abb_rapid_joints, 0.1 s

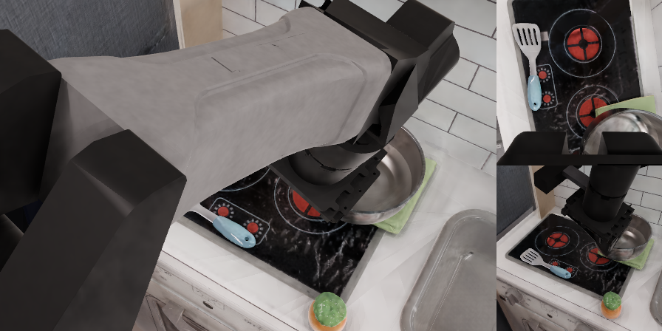R joints -11 107 78 -54 -18 -91, 368 -61 70, 18 28 -94, 98 -17 14, 5. Camera 81 -143 610, 45 27 -85, 52 -85 0
MoveAbsJ [-11.1,106.5,78.0,-53.8,-18.0,-91.2], vmax, fine, tool0;
g_MoveTo 4.7;

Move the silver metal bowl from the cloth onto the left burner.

MoveAbsJ [-9.4,105.7,76.7,-52.6,-17.8,-89.4], vmax, fine, tool0;
g_MoveTo 0.0;
